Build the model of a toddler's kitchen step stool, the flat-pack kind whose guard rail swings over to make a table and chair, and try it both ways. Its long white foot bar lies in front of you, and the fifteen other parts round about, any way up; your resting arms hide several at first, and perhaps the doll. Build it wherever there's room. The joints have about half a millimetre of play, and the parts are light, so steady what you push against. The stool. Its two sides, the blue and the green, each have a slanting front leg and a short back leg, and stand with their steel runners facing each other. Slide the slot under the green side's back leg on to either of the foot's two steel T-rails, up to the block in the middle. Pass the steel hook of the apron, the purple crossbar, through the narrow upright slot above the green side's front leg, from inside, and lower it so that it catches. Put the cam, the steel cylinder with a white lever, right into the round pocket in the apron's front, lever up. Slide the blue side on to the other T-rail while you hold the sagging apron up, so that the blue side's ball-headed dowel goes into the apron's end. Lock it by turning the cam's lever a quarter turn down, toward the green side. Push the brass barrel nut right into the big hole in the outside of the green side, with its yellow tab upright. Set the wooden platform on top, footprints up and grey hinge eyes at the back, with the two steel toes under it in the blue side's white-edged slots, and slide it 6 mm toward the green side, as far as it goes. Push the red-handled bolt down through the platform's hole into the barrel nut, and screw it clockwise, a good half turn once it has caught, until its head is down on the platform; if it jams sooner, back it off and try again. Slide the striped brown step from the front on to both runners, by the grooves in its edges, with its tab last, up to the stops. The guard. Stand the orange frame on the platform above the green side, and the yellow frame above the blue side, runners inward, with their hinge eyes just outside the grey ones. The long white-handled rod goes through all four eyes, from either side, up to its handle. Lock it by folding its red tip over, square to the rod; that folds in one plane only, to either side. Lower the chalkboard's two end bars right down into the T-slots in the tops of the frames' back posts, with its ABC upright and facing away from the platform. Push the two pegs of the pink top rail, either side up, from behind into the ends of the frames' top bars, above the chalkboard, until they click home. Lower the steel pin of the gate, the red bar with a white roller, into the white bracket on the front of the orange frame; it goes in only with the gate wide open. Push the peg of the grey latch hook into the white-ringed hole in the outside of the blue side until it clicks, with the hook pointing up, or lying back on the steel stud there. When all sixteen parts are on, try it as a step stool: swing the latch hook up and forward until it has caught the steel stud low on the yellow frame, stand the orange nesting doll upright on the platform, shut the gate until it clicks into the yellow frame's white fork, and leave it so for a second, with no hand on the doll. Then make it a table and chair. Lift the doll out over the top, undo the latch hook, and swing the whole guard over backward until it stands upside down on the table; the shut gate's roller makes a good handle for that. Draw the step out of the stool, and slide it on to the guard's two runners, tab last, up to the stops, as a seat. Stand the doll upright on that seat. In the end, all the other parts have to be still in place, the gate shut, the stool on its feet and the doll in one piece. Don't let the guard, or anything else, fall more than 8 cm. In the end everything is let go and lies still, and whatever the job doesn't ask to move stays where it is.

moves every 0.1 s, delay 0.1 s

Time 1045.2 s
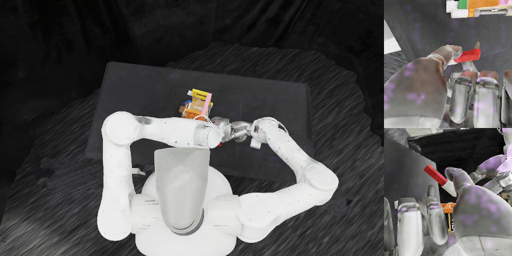C572 R532779327419518444523422441032e609720270 L525771338478588543590501543009e438689313

R497502498
R497501498
R497501497
R498501498
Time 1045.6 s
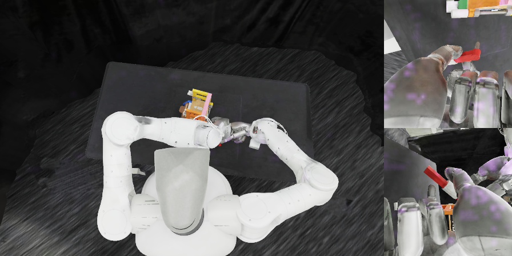C572 R531779327419518444523422441032e609720270 L525771338478588543590501543009e438689313

R498501499500500499493
R497501499500500499493
R497500499
R498500500500500500493
